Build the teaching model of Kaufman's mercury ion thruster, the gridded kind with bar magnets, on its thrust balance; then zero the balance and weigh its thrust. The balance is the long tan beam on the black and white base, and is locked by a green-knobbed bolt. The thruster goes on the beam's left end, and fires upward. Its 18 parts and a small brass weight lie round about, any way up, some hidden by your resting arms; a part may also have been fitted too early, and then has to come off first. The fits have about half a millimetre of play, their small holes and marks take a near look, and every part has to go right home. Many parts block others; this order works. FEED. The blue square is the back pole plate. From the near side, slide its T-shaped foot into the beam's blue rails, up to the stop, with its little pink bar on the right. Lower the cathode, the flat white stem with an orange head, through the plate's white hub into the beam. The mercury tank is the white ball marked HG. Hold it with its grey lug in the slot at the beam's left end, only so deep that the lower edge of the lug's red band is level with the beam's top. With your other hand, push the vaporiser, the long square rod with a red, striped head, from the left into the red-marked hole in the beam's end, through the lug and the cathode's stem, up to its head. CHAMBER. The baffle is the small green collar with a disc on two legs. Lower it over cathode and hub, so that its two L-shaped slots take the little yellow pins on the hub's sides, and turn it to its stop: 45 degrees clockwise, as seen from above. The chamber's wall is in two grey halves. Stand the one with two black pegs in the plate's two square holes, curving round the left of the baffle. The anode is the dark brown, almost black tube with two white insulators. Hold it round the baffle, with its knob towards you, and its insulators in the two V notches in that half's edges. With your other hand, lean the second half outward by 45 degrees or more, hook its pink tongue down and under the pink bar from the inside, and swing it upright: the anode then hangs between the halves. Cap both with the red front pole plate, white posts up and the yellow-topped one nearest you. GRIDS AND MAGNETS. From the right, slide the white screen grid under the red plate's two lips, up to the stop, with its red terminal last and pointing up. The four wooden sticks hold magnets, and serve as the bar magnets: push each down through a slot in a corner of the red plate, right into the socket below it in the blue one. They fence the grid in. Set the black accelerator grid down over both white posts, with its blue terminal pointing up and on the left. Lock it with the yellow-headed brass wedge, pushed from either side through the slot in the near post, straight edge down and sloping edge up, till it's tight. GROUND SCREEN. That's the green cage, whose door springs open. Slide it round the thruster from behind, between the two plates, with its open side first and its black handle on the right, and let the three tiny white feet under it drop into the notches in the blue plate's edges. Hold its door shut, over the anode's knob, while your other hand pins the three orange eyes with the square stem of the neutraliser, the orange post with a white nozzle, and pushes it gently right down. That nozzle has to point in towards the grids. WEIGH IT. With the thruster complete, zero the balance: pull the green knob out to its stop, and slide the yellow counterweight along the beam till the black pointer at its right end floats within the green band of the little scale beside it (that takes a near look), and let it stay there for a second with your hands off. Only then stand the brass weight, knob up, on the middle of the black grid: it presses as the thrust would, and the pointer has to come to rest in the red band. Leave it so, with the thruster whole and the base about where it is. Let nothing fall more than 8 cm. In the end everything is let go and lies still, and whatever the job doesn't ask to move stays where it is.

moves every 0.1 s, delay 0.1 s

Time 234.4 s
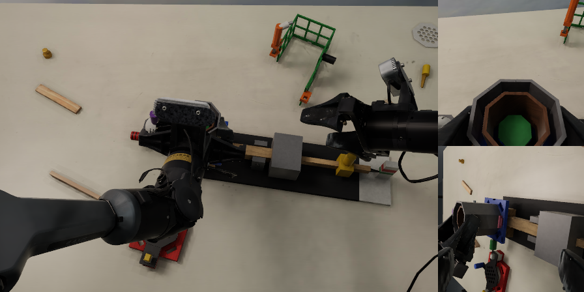C564 R538636327426557536561579499090 L493644338511550586599501487070

L499500501500500500510
L498499502
L498500501
L498500501
L498497497
L497494492
L495489483
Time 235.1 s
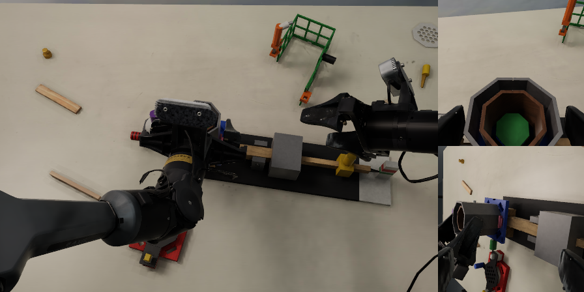C564 R538636327426557536561579499090 L493644337511550586599501486085

L495484476
L492474479500502497460
L489467485501503495460
L484453495504507491460
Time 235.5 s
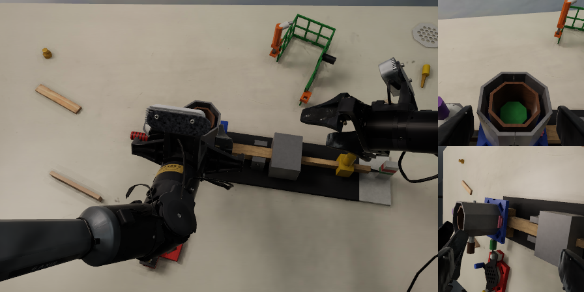C564 R538636327426557536561579499090 L491637331513549586599499485061

L482443501505511489479
L479441502508514491493
L480442498510517494500
L487470491507521504500
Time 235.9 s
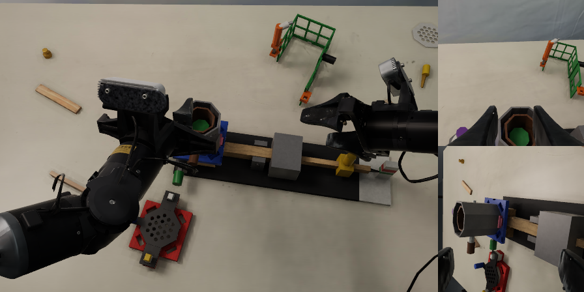C564 R538636327426557536561579499090 L484618331528540587596488475031

L495496486503525513500
L499532478495528522500
L500554472488530527500
L491565467483529529500
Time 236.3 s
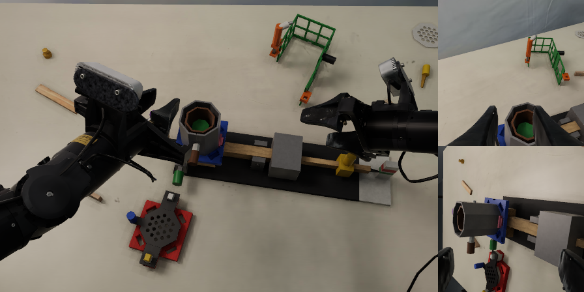C564 R538636327426557536561579499090 L482618327544544578587500451031

L483567464481526529500
L474567460479523528500
L467564457477521527500
L462557453475518524500
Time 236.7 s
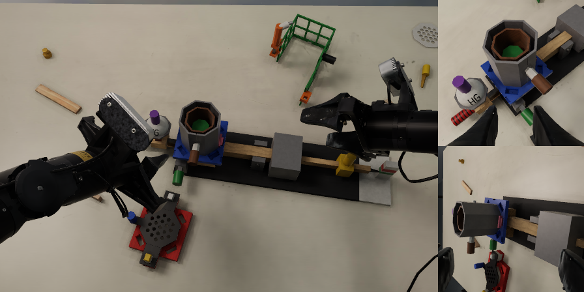C564 R538636327426557536561579499090 L476638316545572553567512427031

L458550452474516522500
L464538458478512518500
L471528466482509514500
L483516479489505508500
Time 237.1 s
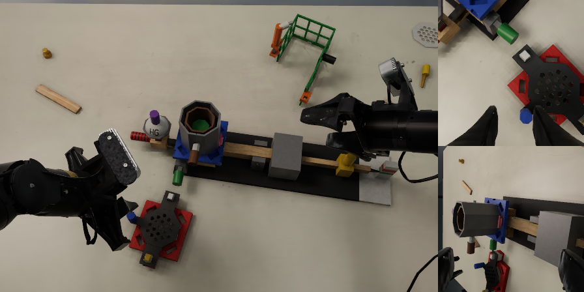C564 R538636327426557536561579499090 L464652303533591527553506415031

L491509488493502504500
L497505493496501502500
L499504494497501501500
L499504495497500501500
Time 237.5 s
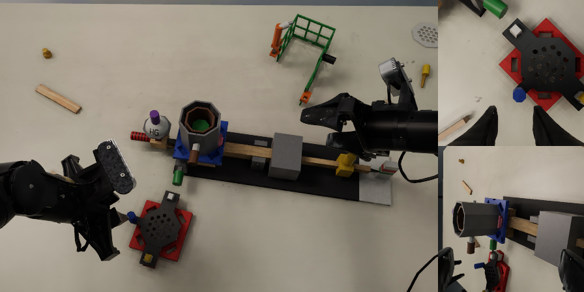C564 R538636327426557536561579499090 L461654300529593521550504413031

L499504495497500500500
L499503496
L500502497
hold
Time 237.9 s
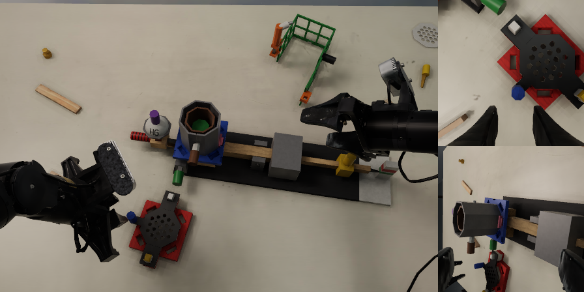C564 R538636327426557536561579499090 L461655299529594519550503413031

hold
hold
hold
hold
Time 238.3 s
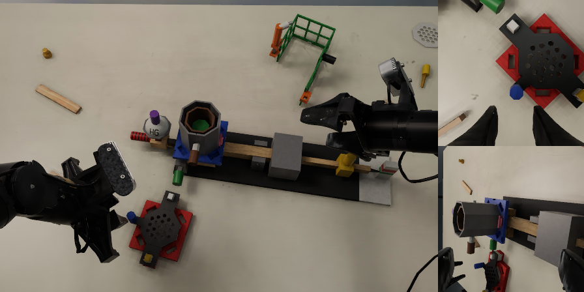C564 R538636327426557536561579499090 L461655299529594519550502413031

hold
hold
L502505500
L505511501
L507519502500501500500
